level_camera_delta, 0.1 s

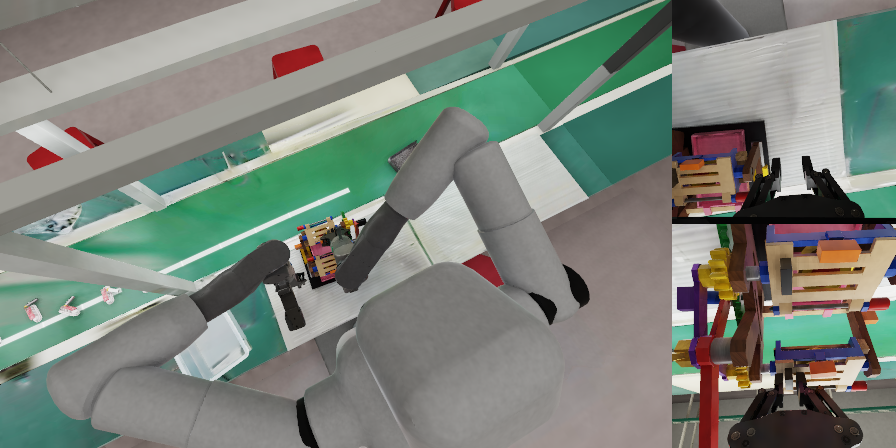R -8 857 236, -18 84 51, -95 0 -32, 15. L -121 879 76, 5 99 -13, -95 1 -32, 24. Camera 1014, 0 96 29, 100 0 0

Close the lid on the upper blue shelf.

R500500500500500500509 L500500500500500500499
